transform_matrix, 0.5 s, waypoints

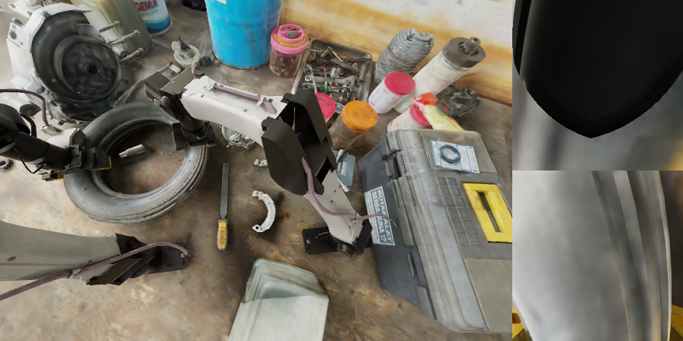R 324 144 53, 8 20 -98, 21 -96 -18, 62. L 265 456 49, 7 0 -100, 20 -98 1, 81. Camera 44 1 542, 34 -8 -94, -10 -99 5
right matrix: 0.976 0.205 0.075 0.324 0.187 -0.962 0.199 0.144 0.113 -0.180 -0.977 0.053; gripper: 0.062
left matrix: 0.978 0.200 0.066 0.265 0.200 -0.980 0.004 0.456 0.065 0.009 -0.998 0.049; gripper: 0.081

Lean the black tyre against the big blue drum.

right matrix: 0.923 0.230 0.309 0.341 0.157 -0.957 0.244 0.112 0.352 -0.177 -0.919 0.153; gripper: 0.021
left matrix: 0.936 0.181 0.302 0.293 0.176 -0.983 0.043 0.433 0.305 0.013 -0.952 0.139; gripper: 0.040
